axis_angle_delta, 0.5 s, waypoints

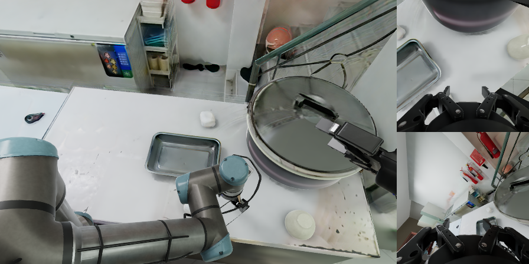R 410 -191 589, 59 74 -32, 25 -55 -80, 88. L 410 -47 103, 12 -2 -99, -50 -86 -4, 87. Camera 78 -34 989, 54 16 -83, 29 -96 0

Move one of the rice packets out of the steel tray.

right position: 0.0 0.0 0.0
left position: -3.8 12.0 -3.1; rotation: -0.14 -0.08 0.99 24.2; gripper: 8.8
